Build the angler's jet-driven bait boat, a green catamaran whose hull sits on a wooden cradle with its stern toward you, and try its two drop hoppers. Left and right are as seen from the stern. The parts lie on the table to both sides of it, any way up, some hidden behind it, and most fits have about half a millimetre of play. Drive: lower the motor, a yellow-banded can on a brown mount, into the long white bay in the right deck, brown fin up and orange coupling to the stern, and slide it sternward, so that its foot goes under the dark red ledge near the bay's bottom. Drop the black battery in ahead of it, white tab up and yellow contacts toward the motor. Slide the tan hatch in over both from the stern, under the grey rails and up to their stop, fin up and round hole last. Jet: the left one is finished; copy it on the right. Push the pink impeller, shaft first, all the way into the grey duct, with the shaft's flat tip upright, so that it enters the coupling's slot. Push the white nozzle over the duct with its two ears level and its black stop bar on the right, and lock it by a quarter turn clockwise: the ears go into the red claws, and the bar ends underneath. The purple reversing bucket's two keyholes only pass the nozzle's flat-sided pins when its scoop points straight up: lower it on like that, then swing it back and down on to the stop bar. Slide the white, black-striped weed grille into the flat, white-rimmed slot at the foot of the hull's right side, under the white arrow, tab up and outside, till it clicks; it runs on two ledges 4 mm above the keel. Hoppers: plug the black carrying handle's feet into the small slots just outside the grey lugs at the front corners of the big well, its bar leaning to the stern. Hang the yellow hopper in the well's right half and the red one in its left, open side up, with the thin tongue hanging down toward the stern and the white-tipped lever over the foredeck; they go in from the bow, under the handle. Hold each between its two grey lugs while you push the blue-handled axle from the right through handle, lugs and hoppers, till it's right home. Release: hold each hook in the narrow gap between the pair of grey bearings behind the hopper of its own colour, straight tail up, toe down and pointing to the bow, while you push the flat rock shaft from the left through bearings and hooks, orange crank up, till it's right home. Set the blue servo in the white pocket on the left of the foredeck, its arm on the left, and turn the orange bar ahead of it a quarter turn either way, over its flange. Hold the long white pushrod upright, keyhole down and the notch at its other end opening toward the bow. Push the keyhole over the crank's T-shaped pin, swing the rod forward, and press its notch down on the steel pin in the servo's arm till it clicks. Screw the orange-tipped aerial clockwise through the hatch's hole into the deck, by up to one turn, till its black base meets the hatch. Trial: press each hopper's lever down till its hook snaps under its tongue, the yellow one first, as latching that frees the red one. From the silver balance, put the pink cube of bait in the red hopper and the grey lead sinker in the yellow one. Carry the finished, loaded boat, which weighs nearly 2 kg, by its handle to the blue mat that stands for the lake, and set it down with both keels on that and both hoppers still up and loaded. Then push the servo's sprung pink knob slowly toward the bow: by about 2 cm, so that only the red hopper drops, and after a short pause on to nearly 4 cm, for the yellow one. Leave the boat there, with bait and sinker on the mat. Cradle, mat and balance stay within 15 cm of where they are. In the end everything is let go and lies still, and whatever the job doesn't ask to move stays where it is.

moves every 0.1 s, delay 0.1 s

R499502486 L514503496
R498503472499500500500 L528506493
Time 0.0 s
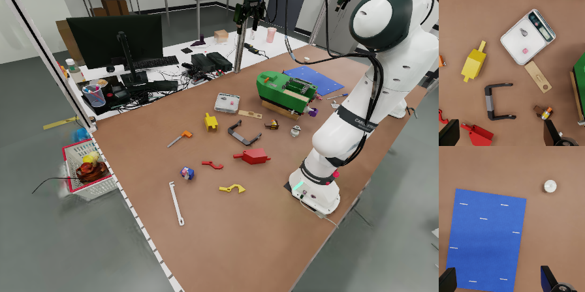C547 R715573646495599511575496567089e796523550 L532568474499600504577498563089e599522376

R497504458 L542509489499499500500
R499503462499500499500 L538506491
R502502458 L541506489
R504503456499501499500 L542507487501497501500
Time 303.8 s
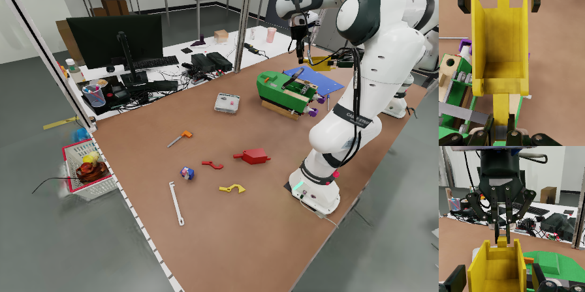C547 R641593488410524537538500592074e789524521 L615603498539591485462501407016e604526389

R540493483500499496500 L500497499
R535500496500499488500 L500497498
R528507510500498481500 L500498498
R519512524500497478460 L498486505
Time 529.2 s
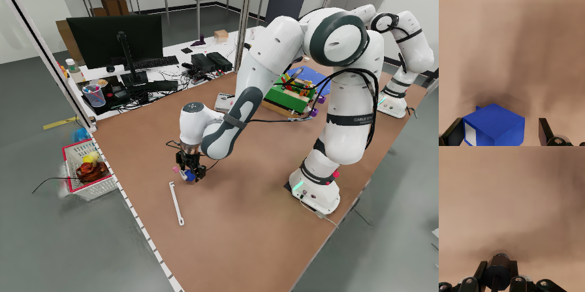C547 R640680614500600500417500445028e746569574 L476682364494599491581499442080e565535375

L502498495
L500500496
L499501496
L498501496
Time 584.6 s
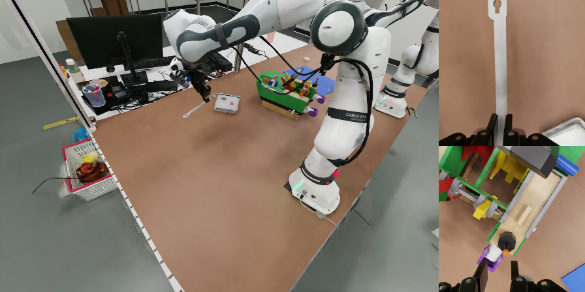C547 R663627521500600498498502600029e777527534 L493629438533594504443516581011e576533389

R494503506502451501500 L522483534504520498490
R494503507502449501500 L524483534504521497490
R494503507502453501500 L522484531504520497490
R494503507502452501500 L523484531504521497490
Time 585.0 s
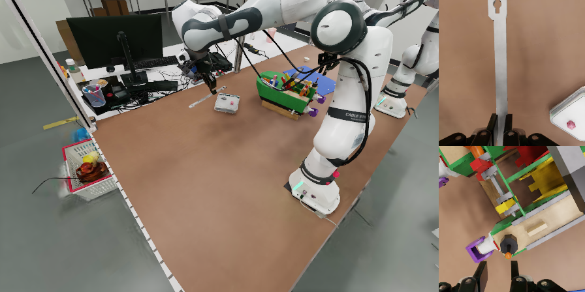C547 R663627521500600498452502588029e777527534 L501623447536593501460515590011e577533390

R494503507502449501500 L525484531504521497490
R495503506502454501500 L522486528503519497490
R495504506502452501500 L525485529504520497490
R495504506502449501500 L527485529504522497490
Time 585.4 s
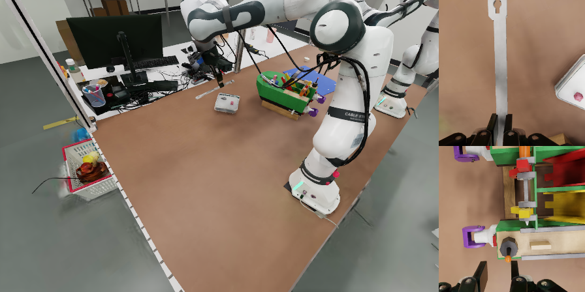C547 R663627521501600498417502556029e777527535 L510619455539592496477514596011e579533392

R495504506502454502500 L524487526504520497490
R495504507502453502500 L526487526504520497490
R495504507502453502500 L525488524504520496490
R495504507502455502500 L524489522504519496490
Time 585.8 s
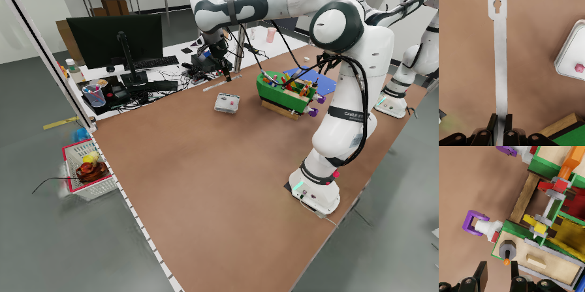C547 R663627521501600498401502513029e777527535 L519614462541591492495511599011e581533394

R496505506502467502500 L516492517503515497490
R496505506502480502500 L512494515503513498490
R495505506502489502500 L510495514503512498490
R495504506502494502500 L510496513502511498490
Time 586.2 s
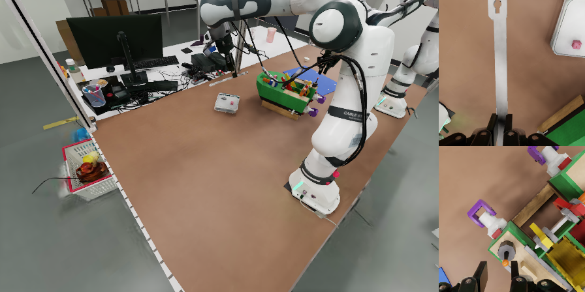C547 R663627521502600498401502483029e777527535 L526611466542590488508510599011e582533395

R495504506502496503500 L510496513502510498490
R495504505502496503500 L508497512502509498490
R495504504502497502500 L506498512502509498490
R497503503 L505498511502508498490
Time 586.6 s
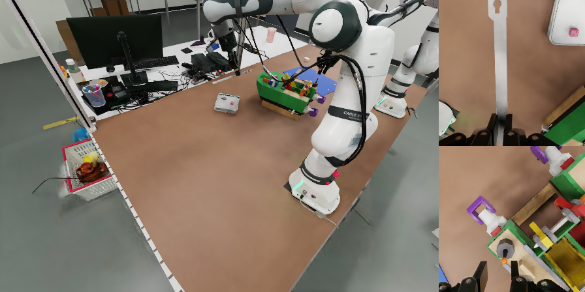C547 R663628522501600499402501479029e777527535 L530610467542590485515509598011e583533396

R497502501 L505499511502508499490
R498501500 L505499512502508499490
L503500511502506499490
L501500509502505499490
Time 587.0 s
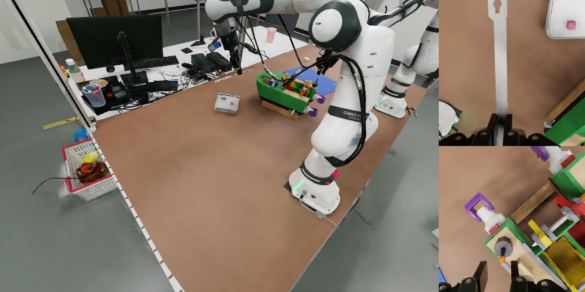C547 R662628522500600500402500478029e777527536 L532609468542589484520508598011e583533396

L498501508502504499490
L498501507502504499490
L498501507502504499490
L498501507502504499490
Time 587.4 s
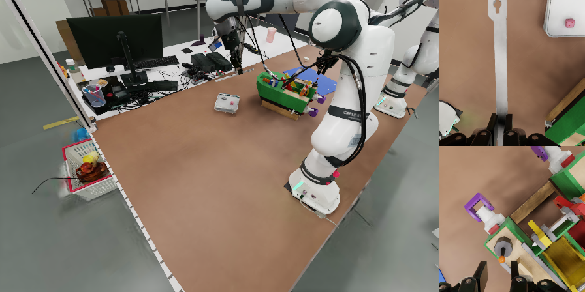C547 R662628522500600500402500478029e777527536 L532609469542589484521508597011e583533396

L498502506501503499490
L497502505
L497503504
L497503503
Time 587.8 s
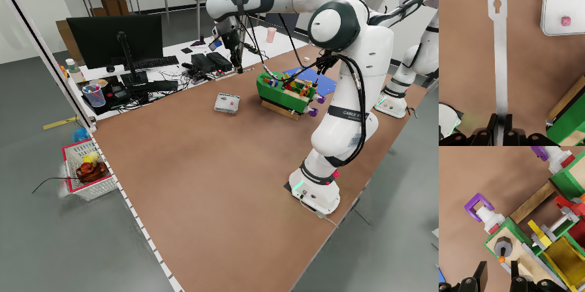C547 R662628522500600500402500478029e777527536 L532608470541589484524507597011e583534397

L498502502
hold
hold
L502498500
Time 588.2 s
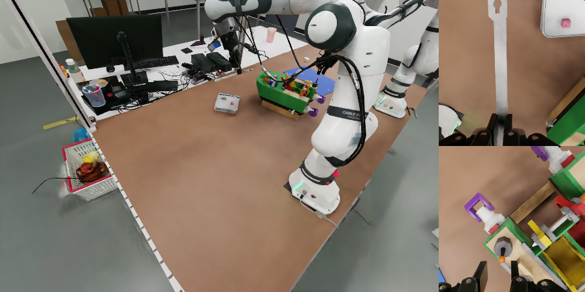C547 R662628522500600500402500478029e777527536 L531609471542589483524507597011e582535398

L502498500
L502499500
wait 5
R499498502505496501500 L515495505501506498490
R499495505510491502500 L528490510502513497490
R499495504510490502500 L530490511502514497490
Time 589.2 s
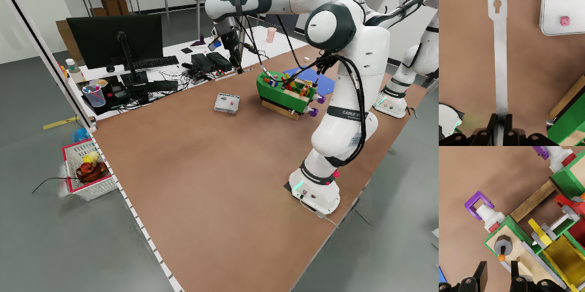C547 R662628523500600503403500476029e777527536 L533609471542589482527506596011e582535398

R500493503511488502500 L534488512502517497490
R500491504513486503500 L536487511502520497490
R501491504512487502500 L528489508502517498490
R501490503513486502500 L530489507502518498490
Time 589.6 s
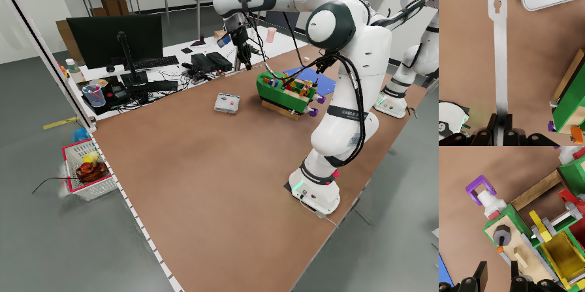C547 R661627525497599514406502465029e777527534 L545605476544587478542502591011e585534399

R502488504514484503500 L532489505502520498490
R503490504512487502500 L525492502501518499490
R504489503512486502500 L528492502501519499490
R503488502514484503500 L531491502501521499490
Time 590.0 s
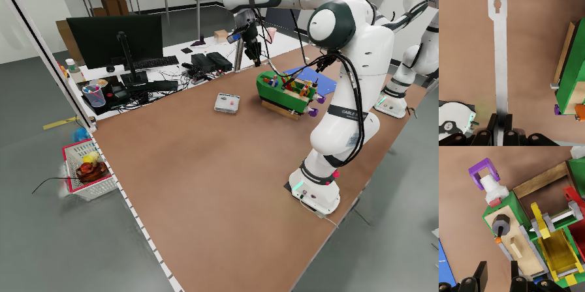C547 R659625525492597525411505455029e777527533 L554602478543586473556498583011e587534400

R503489502512486502500 L524493500500518499490
R503488500512485503500 L528492500500520499490
R501487499513484503500 L531492499500521498490
R502489500511487503500 L523494499500518499490
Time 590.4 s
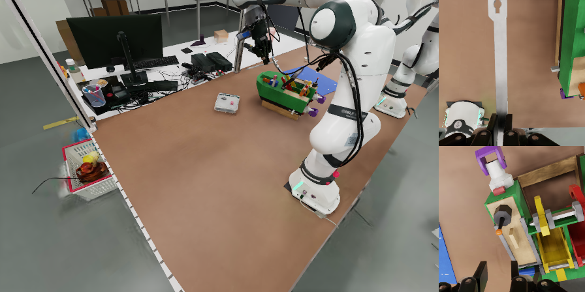C547 R658623525485592536418509443029e779526532 L566599480541585466571494570011e590534401

R502488497512485502500 L527494498501519499490
R501487496514483503500 L530493497501521499490
R501488497511486502500 L523494496501517499490
R501488495512485502500 L527494495500519499490
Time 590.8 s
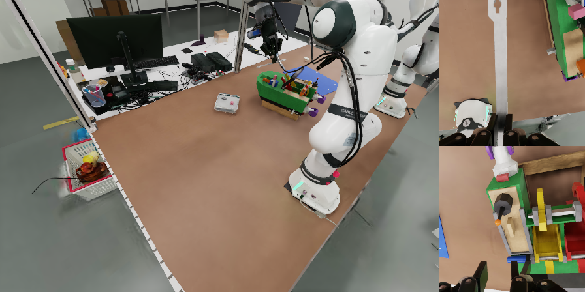C547 R656620524477586545427515433029e781525530 L576597480537584460582490556011e593533402

R500486494514484503500 L531494493500522498490
R501488495511486502500 L523497493500518499490
R501488492512485502500 L527497493500519499490
R500486490513483502500 L530497491500521498490
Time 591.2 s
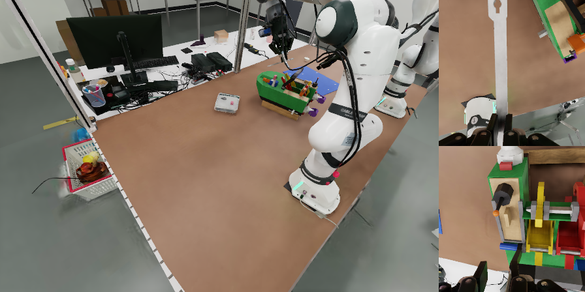C547 R654617522468580551436522426029e782525529 L586595480533583454591486540011e596533402

R501488492511487502500 L522498491500517499490
R501487489512485502500 L526498489500519499490
R499486487513483503500 L530498486500522498490
R500488490511486502500 L522499487500518499490
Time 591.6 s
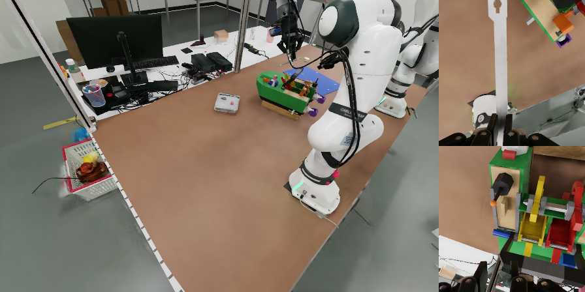C547 R652614518458573555447529420029e783525528 L596594479527582449596482523011e599532403

R501488488512486502500 L526500485500519499490
R499486485513484502500 L529500483499521498490
R500488488511487502500 L521501485499517499490
R500488484512485502500 L525502483499519499490
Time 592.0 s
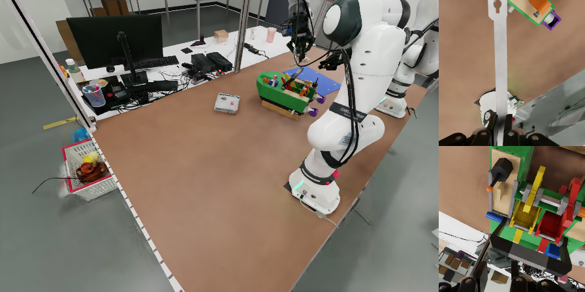C547 R650612514448565556458537417029e784524527 L606593476521580444597478505011e603531402

R499487481513484502500 L527502481499522498490
R500489485511487502500 L520502484499518499490
R500488482512486502500 L523502481499520498490
R499487479513484502500 L526502479499522498490
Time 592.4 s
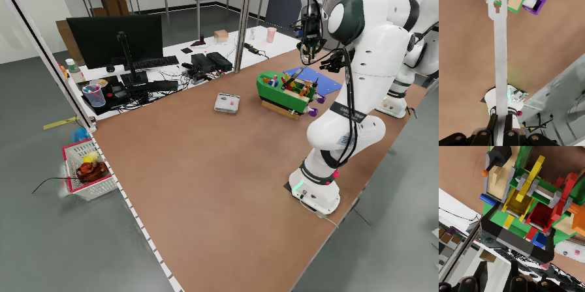C547 R648609508438557555469546417029e785524526 L616592472514579440596474488011e606530401

R500489484511487502500 L519502482499517499490
R500489481512485502500 L509503487500511500490
R499488477514483503500 L499503492500506501490
R498487471516481503500 L492503495500504501490
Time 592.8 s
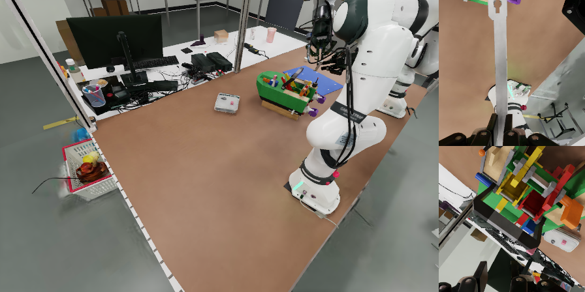C547 R646607501429549551479555419029e785524525 L624592469507578438592471474011e609530399

R498488467517480503500 L491503497500503502490
R498489467516481503500 L491503497
R498491470515483503500 L494502497
R498494476513485502500 L496501498
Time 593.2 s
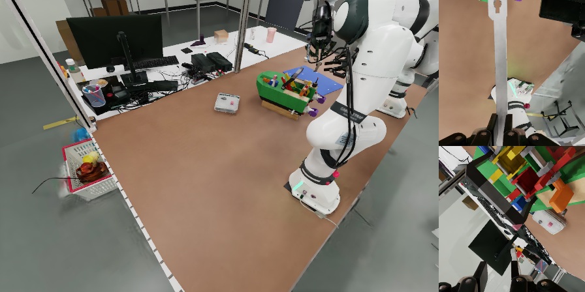C547 R644604492419539543491565425029e786524524 L623592468505578438592472472011e609529399

R499497485509490501500 L498501499
R499499488507492500500
R499499488507493500500
R499499488506493500500 L501501502
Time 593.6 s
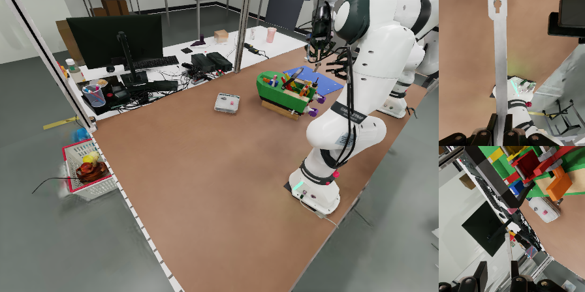C547 R643602486412532536498573431029e786524524 L621592467504578438592472472011e609529398

R500499488506494500500 L502501502
R500500489505494500500 L501501502
R500500489505494500500 L501501502
R499500490505494500500 L500501502
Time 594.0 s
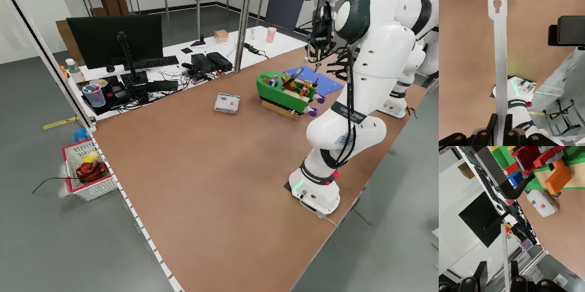C547 R643601482410530532502576435029e785524524 L622592467504578438592473471011e610529398

R500500493505496500500 L500501502
R500500495503497500500
R501501497
hold
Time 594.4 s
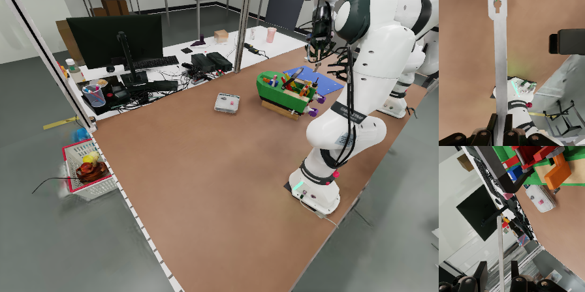C547 R643601480409528530504578437029e785525524 L622593467504578438592473471011e610529398

hold
hold
hold
hold
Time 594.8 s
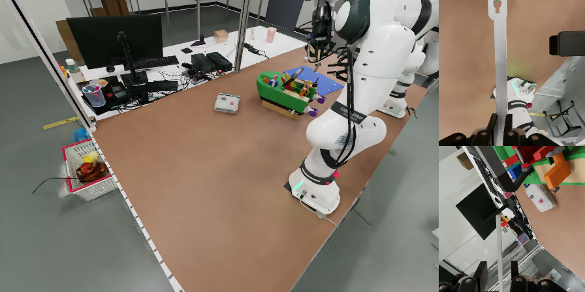C547 R643601480409528529504578438029e785525524 L622593468504578438592473471011e610529398

hold
hold
hold
hold
hold
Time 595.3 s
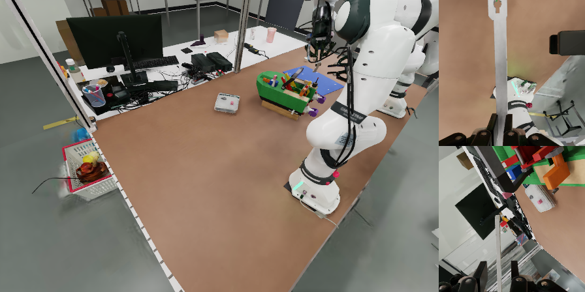C547 R643601480409528529505578438029e785525524 L622593468504578438592473471011e610529398

hold
hold
R489500504
R480502508
R476503509
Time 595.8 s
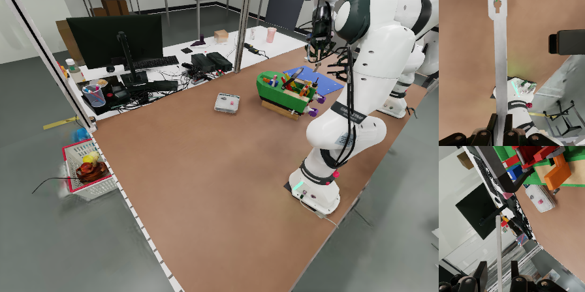C547 R642601480408528529505579439029e784525524 L622593468504578438592473471011e610529398

R472506507
R473508505
R475508503499501499500
R478507502
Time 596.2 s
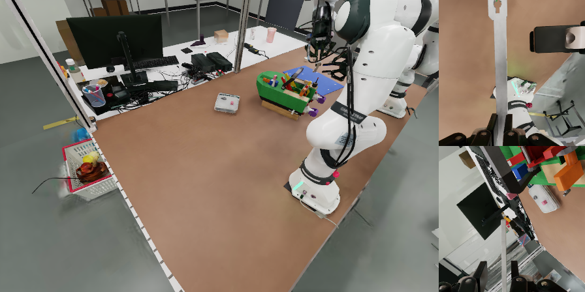C547 R637602483408527529504579439029e781526525 L622593468504578438592473471011e610529398

R481505501
R483503501
R484503502
R484503503
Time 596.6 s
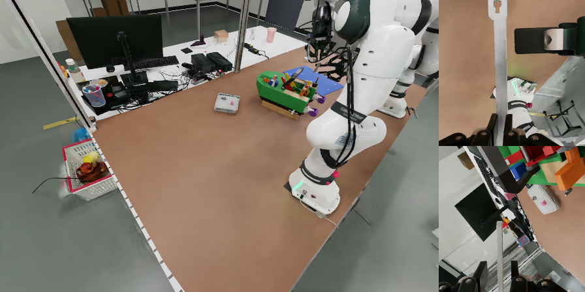C547 R633604484409528529505579439029e777527525 L622593468504578438592473471011e610529398

R483503504
R486503503
R488502502
R491502501
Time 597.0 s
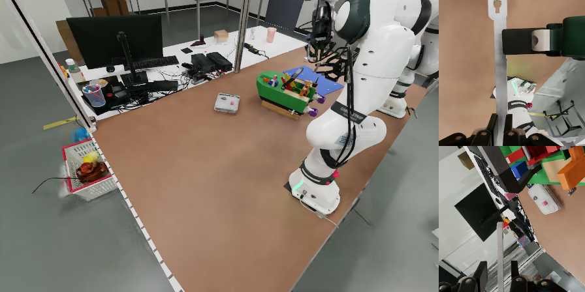C547 R631604484409528530504579439029e775528525 L622593468504578438592473471011e610529398

R492501500
R493500500
R493500500
R494501500
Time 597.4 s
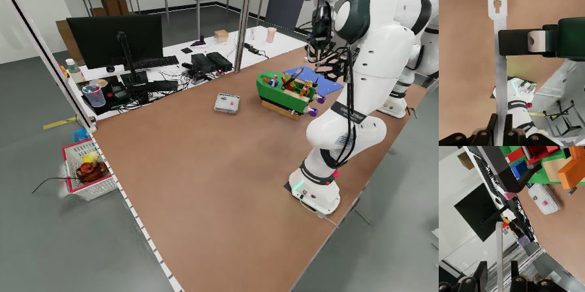C547 R630604484409528530504579439029e774529525 L622593468504578438592473471011e610529398

R496501500
R498501499
hold
hold
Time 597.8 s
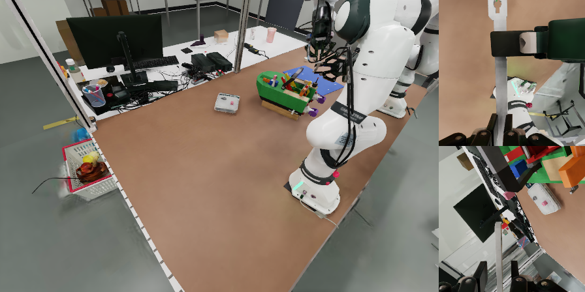C547 R629605485409528530504579438029e773529526 L622593468504578438592473471011e610529398

hold
hold
R501499502
R501499502
R501499502
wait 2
R501499501500500500471
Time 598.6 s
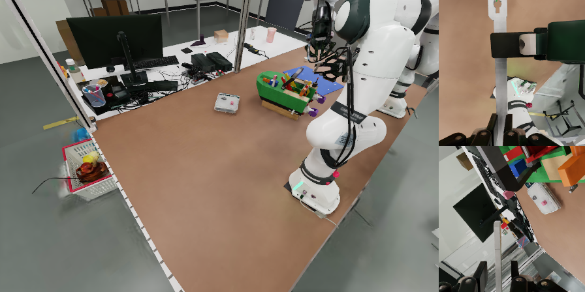C547 R628605484409529530505579438029e773529526 L622593468504578438592473471011e610529398

R502499501500500500471
R502499500500500500473
R502499501500500500484
R502499501500500500493
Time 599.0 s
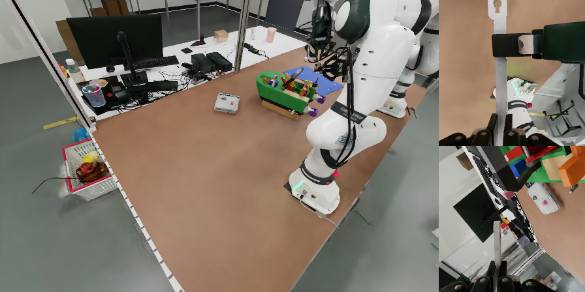C547 R628605484409528530505579438006e773529526 L622593468504578438592473471011e610529398

R502499500500500500494
R502499500500500500494
R502499500
R502499500
R502499500
R502500500
R501500500
R501500500 L500500500500499500519
L500500500500499500519
L499490509500499500519
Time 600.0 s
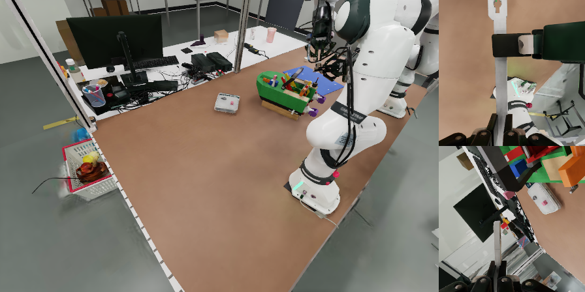C547 R629604484409528530504579438006e773529526 L622593468504578438592473471015e610529398

L499479517500500499510
L492478522500501495500
L485482523499502492500
R498503500494505503494 L474495521499503484500
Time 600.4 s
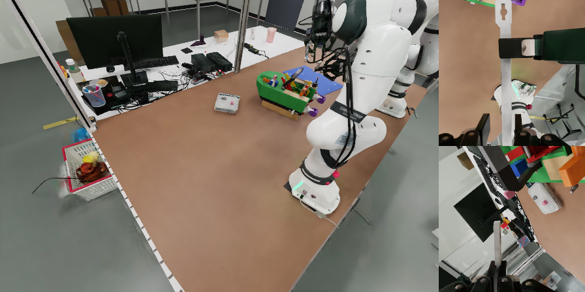C547 R629604484409528530504579439006e773529526 L621589472505580440592473472030e609531401

R497504499489509505494 L467505519499504478500
R496508498484513508494 L466512515500504473500
R494514495482514509494 L467514513501503472500
R492520493481515511494 L474515511504502471500
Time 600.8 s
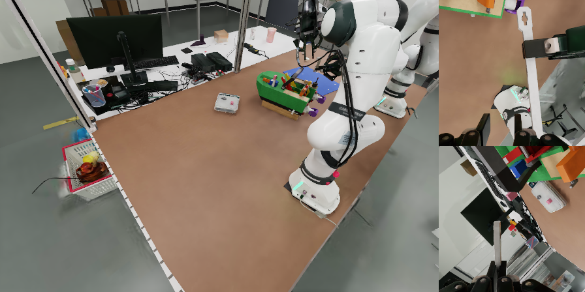C547 R630604485410526534495573432006e772530525 L611590477519578441585457470030e603534406

R489523493481515512494 L479516511506501472500
R487526494481515513494 L485517510509500473500
R486529494481515514494 L489518508510499474500
R486530494482514516494 L493520504511497474500
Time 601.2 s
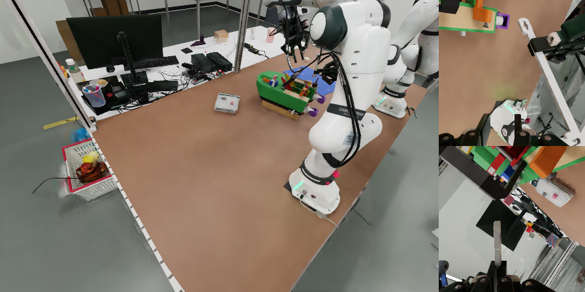C547 R630608485412521543477559423006e767533523 L603595481541574446571438468030e596536407

R485531493483513517494 L496520502512496475500
R485532492485511519494 L499521499514494477500
R484532492486510521494 L501521497515492478500
R484533492487508522494 L504521493516490480500
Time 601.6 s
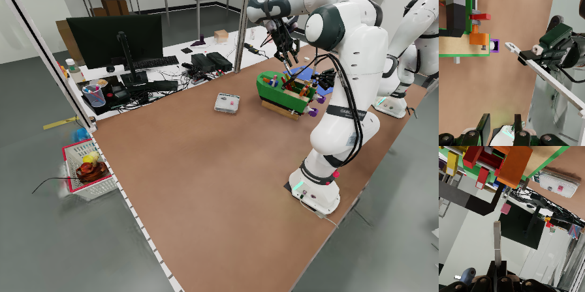C547 R629615485415514551458541419006e758540520 L601602485561567457557426464030e591536405

R484533492488507523494 L506520490517489481500
R484531491489506524494 L508521487518487484500
R485530490490505525494 L509522485518485486500
R486528489492503524494 L511524482518484488500
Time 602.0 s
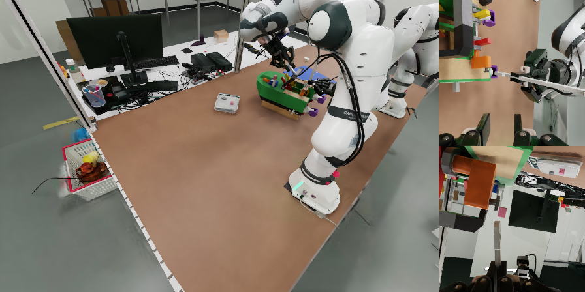C547 R627622484417502556446521419006e750549515 L601609486577559476547422459030e589533399

R487526489493502522494 L512526479519482489500
R494520498495501516494 L512529476519481492500
R501514507496501511494 L513531473518480494500
R501508507498500507494 L513532469517479497500
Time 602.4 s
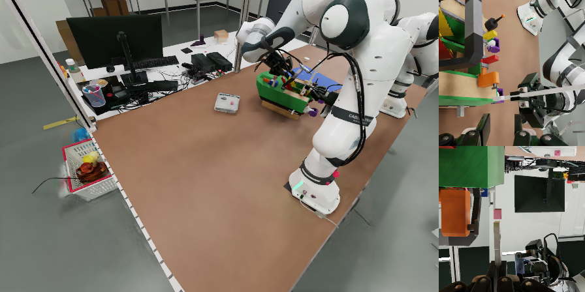C547 R626628483419491558441505419006e744558510 L602617485585552499546424454030e592528390

R500504504499499504494 L514530468516480498500
R499503501500499503494 L512524470513483500500
R500503499 L511519472510486501500
R500503499 L509515475508489502500
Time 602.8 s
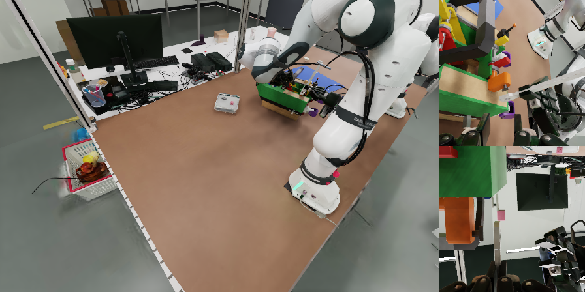C547 R626629485420490559441502420006e744559510 L605627480585548522552428454030e597524381

R500504499 L507512479507491502500
R500504499 L506509481506492502500
R500504499 L505507484506493502500
R500503498 L504506485505494502500
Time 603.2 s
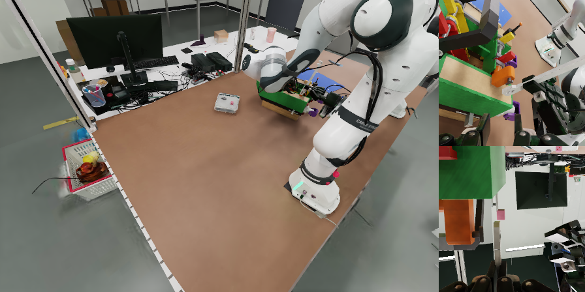C547 R626629485420488558441501419006e744559510 L607631476582547531557430456030e601522376

R500502498 L504506486505495502500
L504506487505495502500
L504506487505495501500
L503504489504496501500
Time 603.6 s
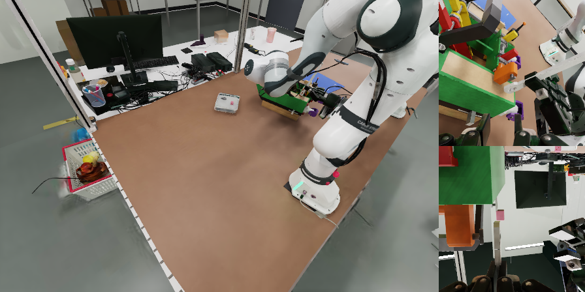C547 R627630484419488558442501419006e744560509 L608633474581547536559432457030e603522373

R498500501 L503501491504497501500
L502499492503498501500
L501498493503499501500
L501499494503499501500
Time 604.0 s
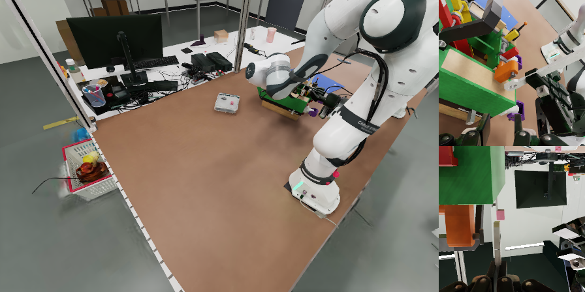C547 R627629484419487558441501419006e744560509 L608634473580547538560432457030e604521372

L501499494503499501500
L502499494
L502499496
L502499498
